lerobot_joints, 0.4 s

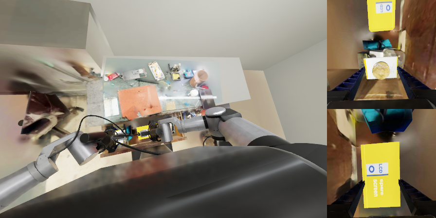R joints -34 -24 94 -82 -23 41 -89, 115 -4 -158, -1 35 -94, 100 3 0, 91. L joints -1 59 -55 -114 31 49 124, 113 221 -78, 1 -24 -97, -100 -2 0, 94. Camera 136 10 628, 18 -20 -96, -16 -97 17
{"right_j1.pos": -34.0, "right_j2.pos": -23.7, "right_j3.pos": 93.9, "right_j4.pos": -82.2, "right_j5.pos": -23.4, "right_j6.pos": 41.4, "right_j7.pos": -89.0, "right_grip.pos": 88, "left_j1.pos": -0.7, "left_j2.pos": 58.9, "left_j3.pos": -54.7, "left_j4.pos": -113.9, "left_j5.pos": 31.4, "left_j6.pos": 49.1, "left_j7.pos": 124.0, "left_grip.pos": 91}

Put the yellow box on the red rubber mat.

{"right_j1.pos": -34.4, "right_j2.pos": -24.5, "right_j3.pos": 93.6, "right_j4.pos": -84.1, "right_j5.pos": -23.5, "right_j6.pos": 42.5, "right_j7.pos": -88.9, "right_grip.pos": 82, "left_j1.pos": -0.7, "left_j2.pos": 58.9, "left_j3.pos": -54.7, "left_j4.pos": -113.9, "left_j5.pos": 31.4, "left_j6.pos": 49.1, "left_j7.pos": 124.0, "left_grip.pos": 79}
